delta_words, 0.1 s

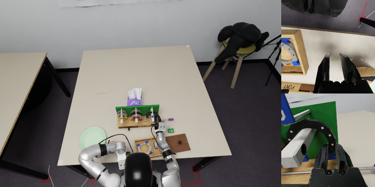R 108 1044 525, -6 0 100, 99 12 6, 12. L -123 1086 268, 0 100 1, -99 1 -17, 19. Camera 1150, -1 82 57, 100 1 0

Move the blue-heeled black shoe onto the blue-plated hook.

R right 0 tipaway 0 close 12 L tipaway 0 open 1
